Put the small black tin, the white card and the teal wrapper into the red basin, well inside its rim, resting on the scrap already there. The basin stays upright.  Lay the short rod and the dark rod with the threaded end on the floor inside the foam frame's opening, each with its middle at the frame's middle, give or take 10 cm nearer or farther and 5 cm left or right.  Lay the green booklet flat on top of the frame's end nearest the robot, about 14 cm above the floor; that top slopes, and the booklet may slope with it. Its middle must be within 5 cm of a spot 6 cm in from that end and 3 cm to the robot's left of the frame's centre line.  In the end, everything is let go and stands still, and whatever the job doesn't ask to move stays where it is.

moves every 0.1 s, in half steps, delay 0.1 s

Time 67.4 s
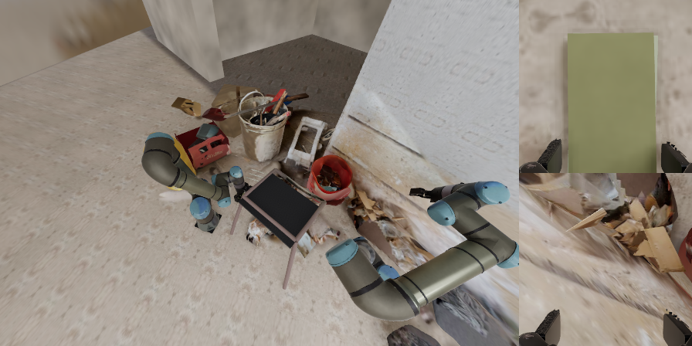C553 R695690355516588544407499536088 L470793406508600496447500415080

L499500502500500500481
L500500500500500500482
L500500500500500500482
hold
hold
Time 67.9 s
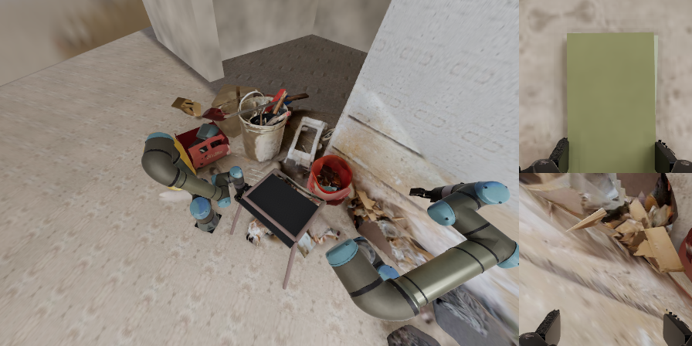C553 R695690355516588544407499536088 L469793406507600495447500415074

hold
hold
L500472500
L500446500
L516412522503492500490
L525404541504486501490
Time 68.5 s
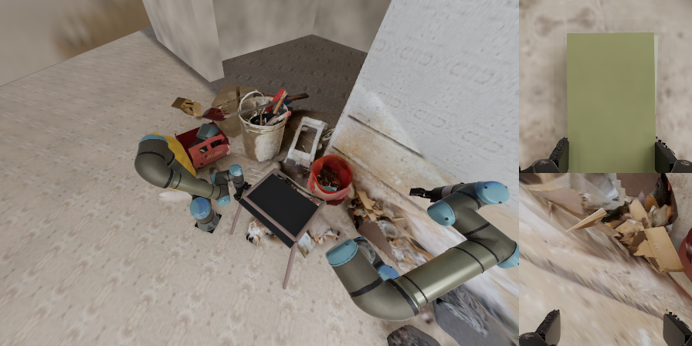C553 R695690355516588544407499536088 L470785406507600495448500415074

L538400568507478501490
L543408578508476499490
L548416588508472499490
L550418589508472499490
L530450556506482500490
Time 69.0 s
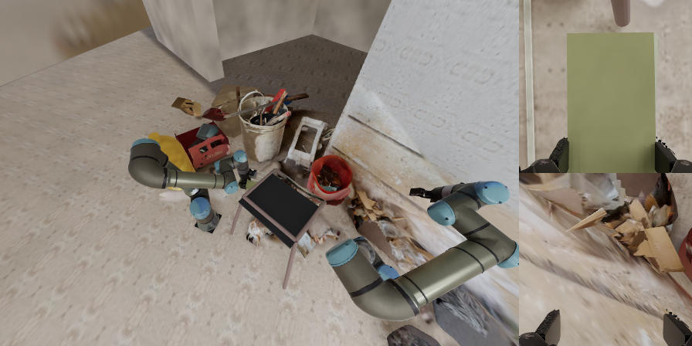C553 R695690355516588544407499536088 L479766422507600502463505407074

L513478525503494500490
hold
hold
hold
hold
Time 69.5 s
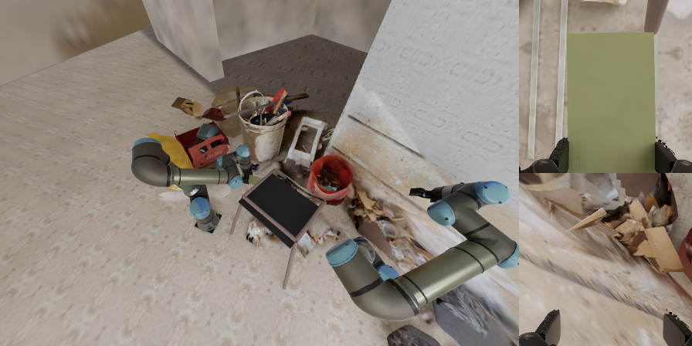C553 R695690355516588544407499536088 L481761427507600505468507406074

L506496502
L522488511
L545476524
L570464538501498498490
L591454548
L610448560503498497490
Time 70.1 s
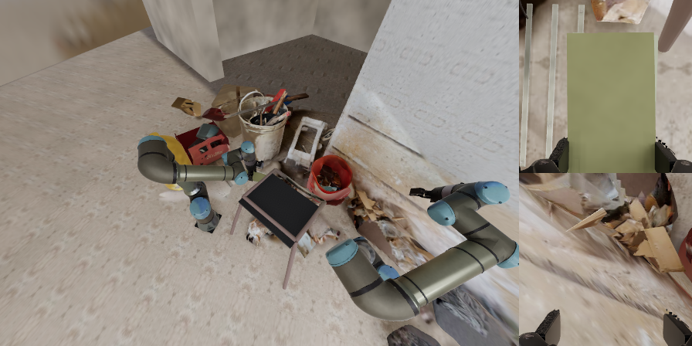C553 R695690355516588544407499536088 L491756432508600505468507405074

L626448568
L638450579504500498490
L646454586504500498490
L649460591505500497490
L650470592
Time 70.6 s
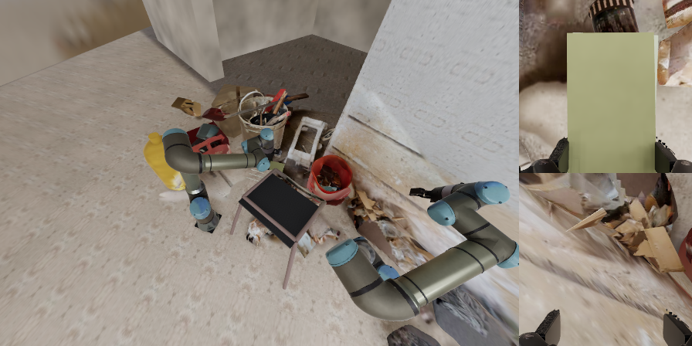C553 R695690355516588544407499536088 L524744451510599508469511405074

L648478595503498497490
L641488595503498497490
L630498591505498497490
L620508584
L609514580504500498490
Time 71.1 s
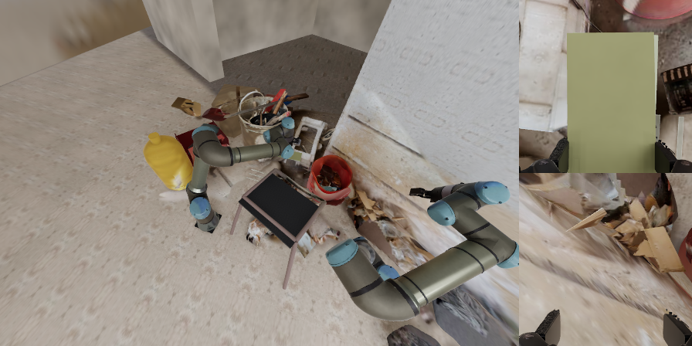C553 R695690355516588544407499536088 L554741470512599511470514405074

L592518571
L576518562503498500490
L558518549
L542516537501498498490
L524512521
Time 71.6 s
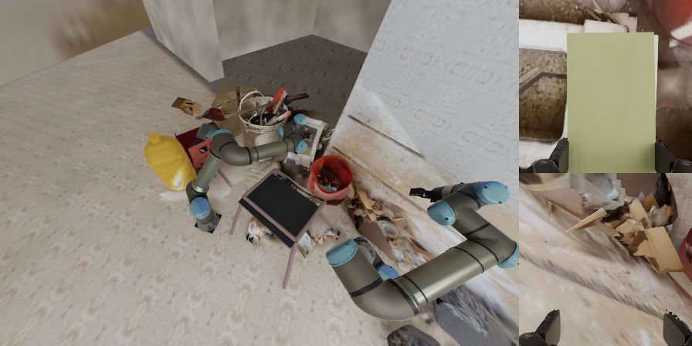C553 R695690355516588544407499536088 L572744484513598513471516406074

L511506509
L503502503
hold
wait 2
L506526508
L513574522502502501490
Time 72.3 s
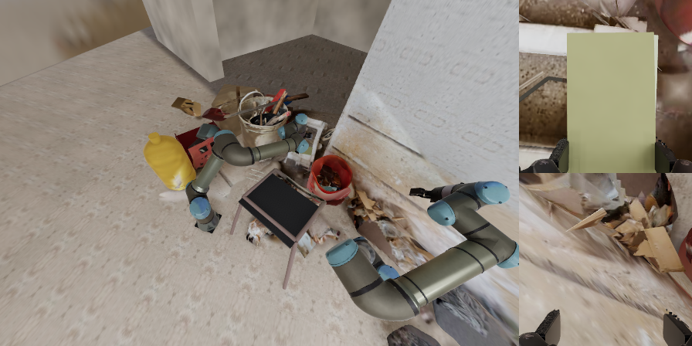C553 R695690355516588544407499536088 L575746486513598513472516405073

L513594528
L505564518
L500520506
hold
hold
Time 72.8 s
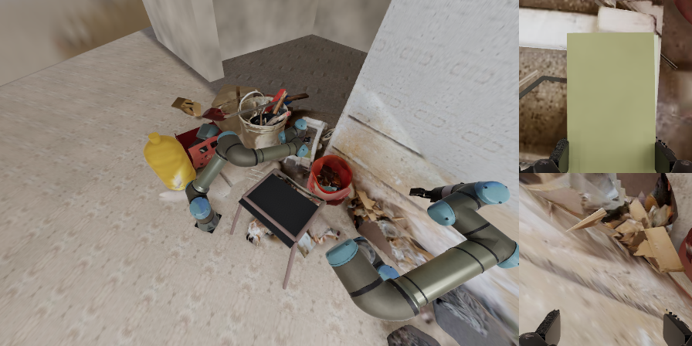C553 R695690355516588544407499536088 L576758490513598513471517406073

hold
L500498500500502500514
L500498500500502500514
L498480493500500500514
L495462490500498500506
L490432481
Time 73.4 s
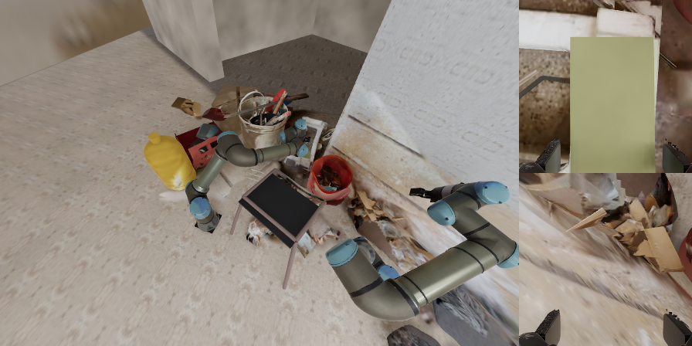C553 R695690355516588544407499536088 L576756489512598513471516406087

L489414477500498497500
L470412468511498491500
L454420465520498483500
L462452474519500487500
L485476490508500494500
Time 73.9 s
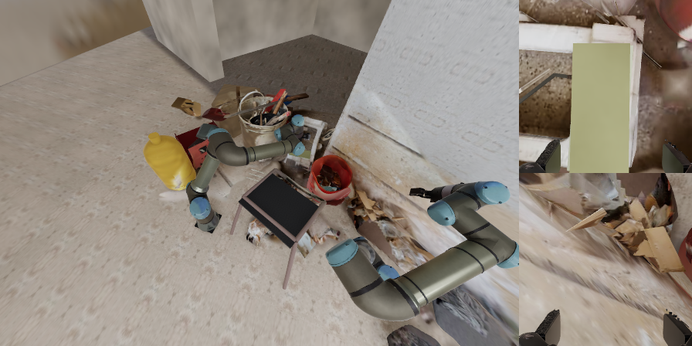C553 R695690355516588544407499536088 L570740483518596520473525407087

hold
hold
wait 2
L484494494497500500500
L439480481491502498500
L374462461481504497500
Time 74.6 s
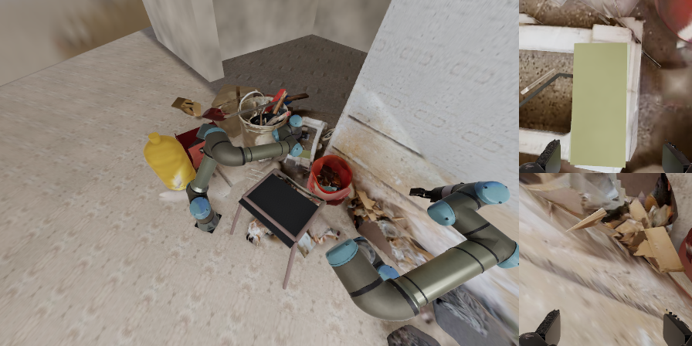C553 R695690355516588544407499536088 L566738481519596520473525407087

L316446439476506494500
L282446415470506492500
L268456391470506489500
L275470377469504486500
L302486377474504488500
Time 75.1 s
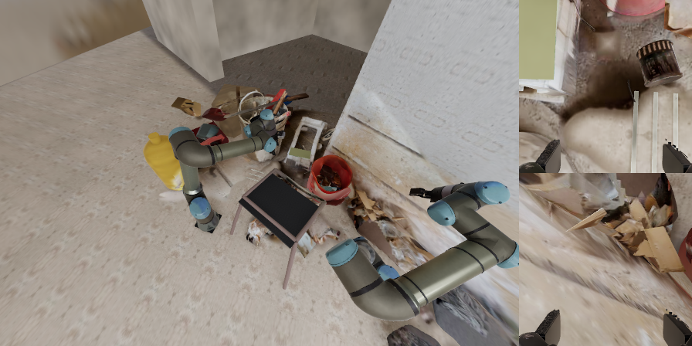C553 R695690355516588544407499536088 L524729464525597499470507405087

L345496395478502489500
L402502430485502492500
L457500467494500495500
L489500491
hold
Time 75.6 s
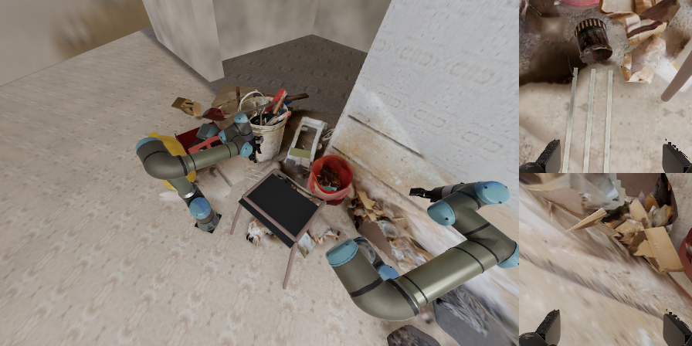C553 R695690355516588544407499536088 L498728447532594487469497405087

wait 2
R499500502
R496500507500502503500
R494500516499504504500
R492498527499504507500
R487498536499506510500
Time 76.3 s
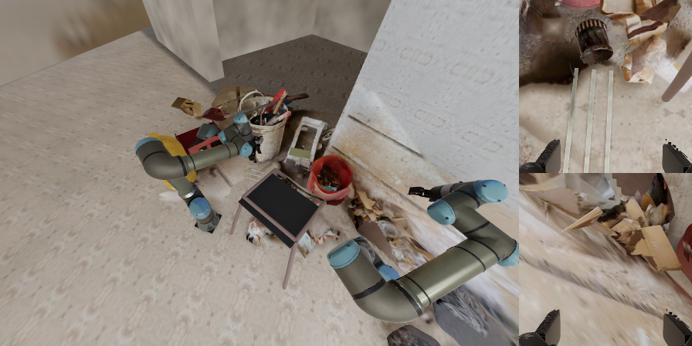C553 R694691357515589544407497538088 L498728447532594487469497405087

R482500545498508514500
R477502554495510514500
R471502563495510514500
R463506572495512514500
R454508579494514516500
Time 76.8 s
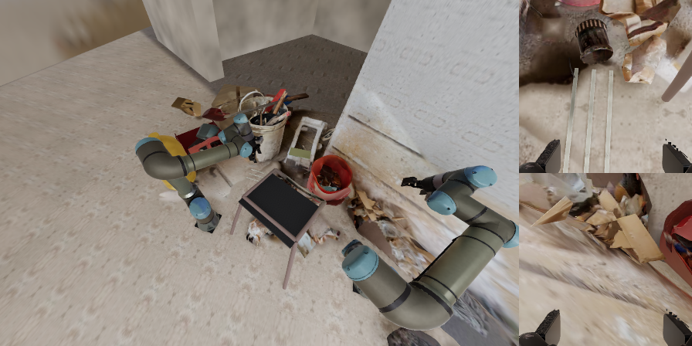C553 R688691370508591540411487545088 L498728447532594487469497405087

R445512587494516516500
R434516593492516515500
R421522599492516515500
R407526602491518513500
R395530602489518512500
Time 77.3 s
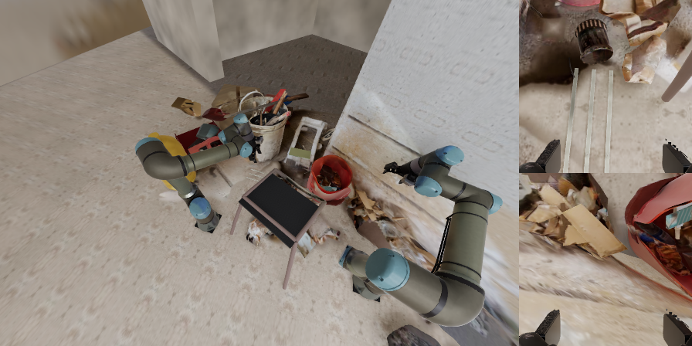C553 R672695391501594534420480557088 L498728447532594487469497405087

R380534600491518511500
R367538596491518508500
R355544589492520506500
R346548581493520505500
R339550571495518506500
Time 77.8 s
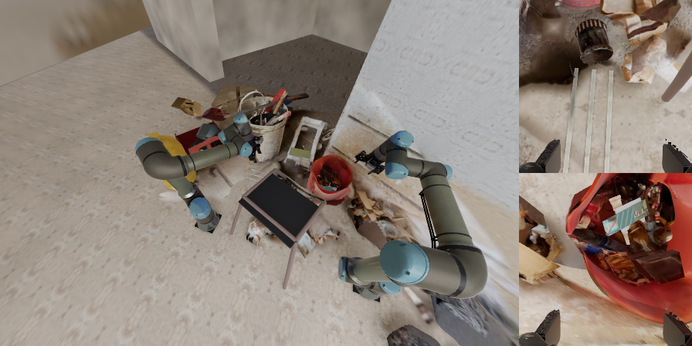C553 R645704410500596528430480569088 L498728447532594487469497405087

R332552560495518503500
R330554548495518503500
R332556536496516502500
R337554525499514502500
R345550516500514500500
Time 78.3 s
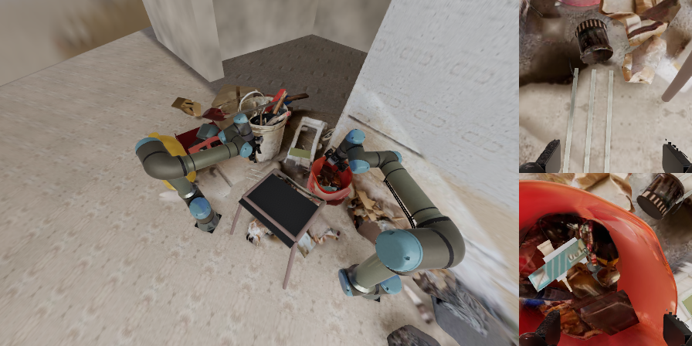C553 R607716422500597524441481578088 L498728447532594487469497405087

R356548506500514500500
R372544500500512500500
R391538497500508500500
R412530494500506500500
R435522496500506500500
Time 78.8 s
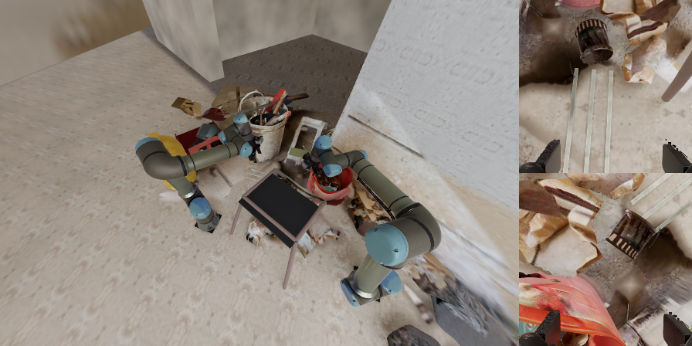C553 R577726423503597524448481583088 L498728447532594487469497405087

R461514495
R483506498
R496502502
hold
hold
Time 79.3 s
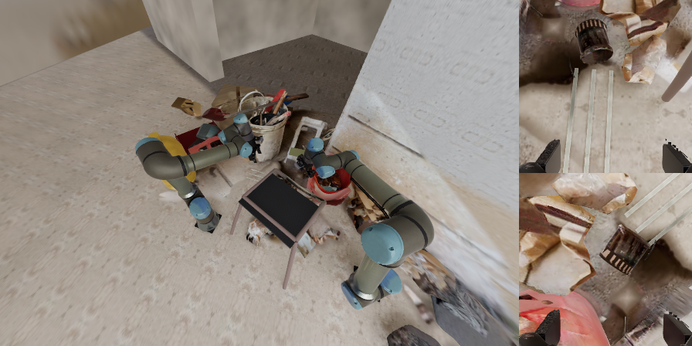C553 R570728422503597523450481585088 L498728447532594487469497405087

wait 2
R498508506499504502500
R487532521490516505500
R475566537481532510500
R468598552471548512500
R465618555467558511500
R465626555465562509500
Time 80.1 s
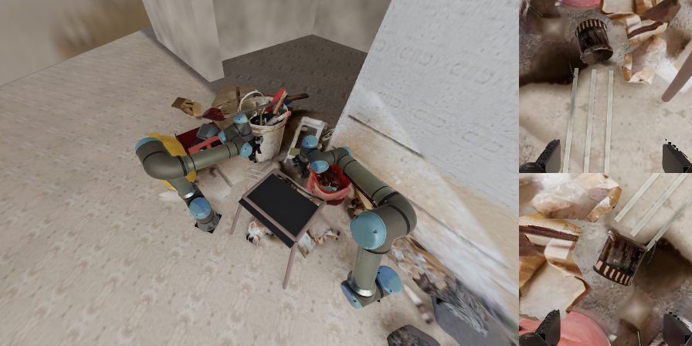C553 R565741429501599511470490595088 L498728447532594487469497405087

R470624546468558506500
R478604534473548503500
R487570518482530500500
R495532506490514499500
R500508500
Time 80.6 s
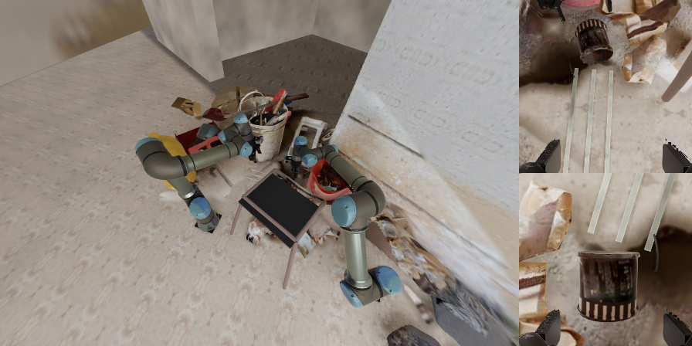C553 R560763437498599490507510599088 L498728447532594487469497405087

hold
hold
hold
R493528499500500503500
R474586496502500510500
R462638488505500515500
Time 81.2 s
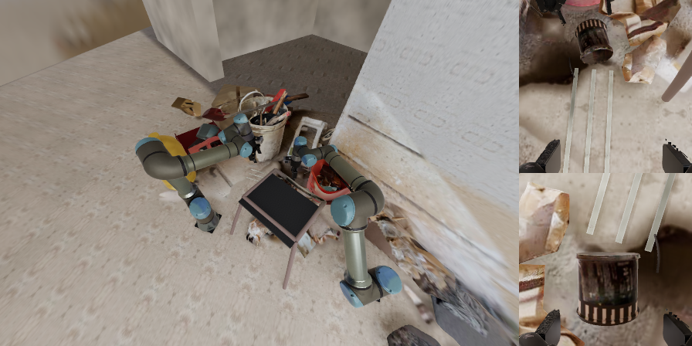C553 R559767437497599489508511599088 L498728447532594487469497405087

R465628482504500514500
R482568487502500507500
R493518496
hold
hold
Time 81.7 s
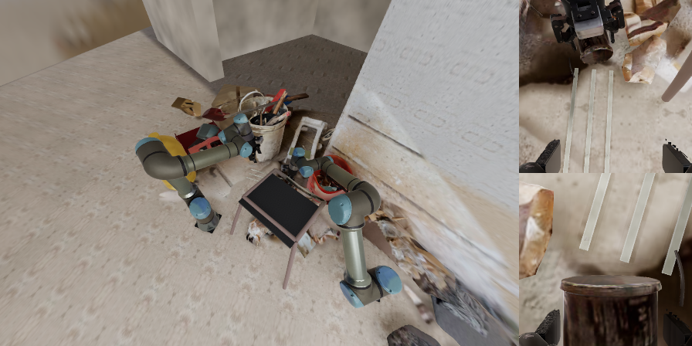C553 R554785435490599491507509599088 L498728447532594487469497405087

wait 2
R498502499500500500462
R498502499500500500462
R500500500500500500463
R501500498500500500469
R501500498500500500469
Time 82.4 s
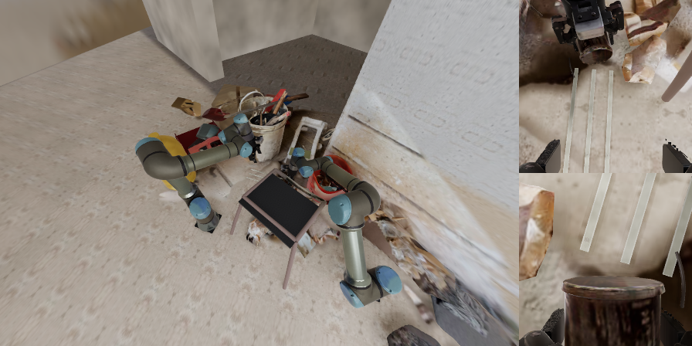C553 R554785435490599491507509599081 L498728447532594487469497405087

R501500498500500500469
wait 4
R507484517
R513468533
R523440555500498500490
R528428562500496500490
R533408553500482500490
R536400537503472500490
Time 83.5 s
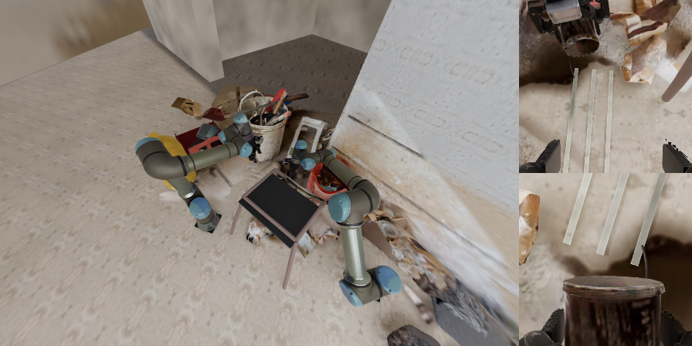C553 R558774444490599491505510599081 L498728447532594487469497405087

R537396519503462500490
R535396512504462501490
R533398505503460500490
R533402502503460500490
R531404498503460500490
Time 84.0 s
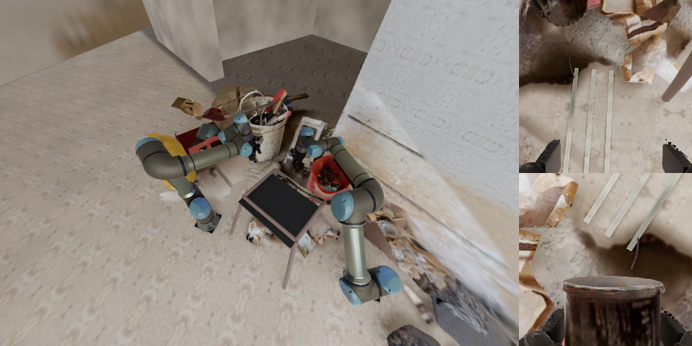C553 R566753448493599490476508597081 L498728447532594487469497405087

R530406497504460501490
R529408494503460500490
R529410494503460500490
R529410491502460501490
R529412491502460501490
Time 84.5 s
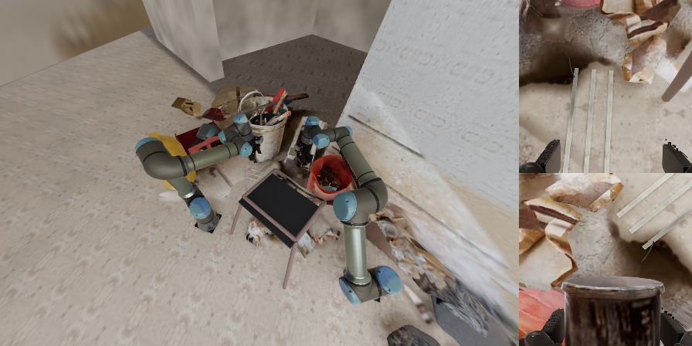C553 R573731446497599489444507583081 L498728447532594487469497405087

R518440495502474501490
R508474499501490498490
hold
hold
hold
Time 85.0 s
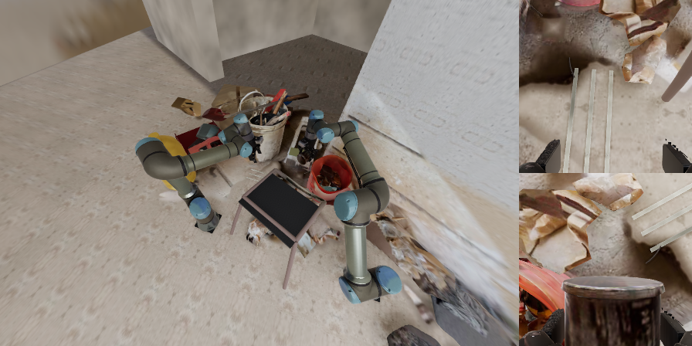C553 R575724446498599490435507576081 L498728447532594487469497405087

hold
R511496496500496500490
R543488487501488498490
R585476473501476493490
R622464458501468490490
R640464444499462489490
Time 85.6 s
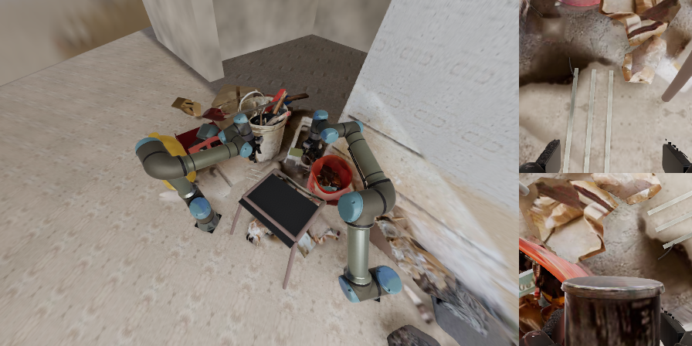C553 R584722443501599490428508569081 L498728447532594487469497405087

R645466433499460489490
R630472431498462490490
R606478437497470492490
R568488456497480495490
R531494480498492496490
